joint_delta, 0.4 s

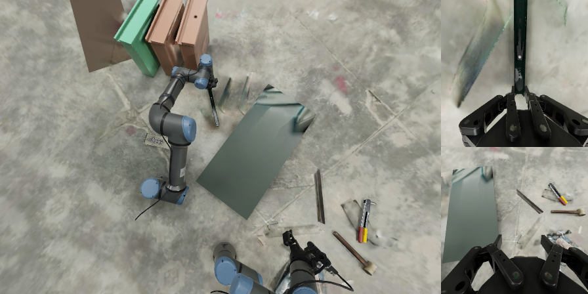R joints -73 -54 -113 -78 81 15, 368 -373 416, 46 -3 -89, -2 -100 2, 87. L joints -59 -142 -60 -68 90 -207, 753 598 27, 0 0 -100, -84 55 0, 24. Camera 304 33 1230, 14 14 -98, 70 -71 0

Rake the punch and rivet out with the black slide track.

L482505487510502474476
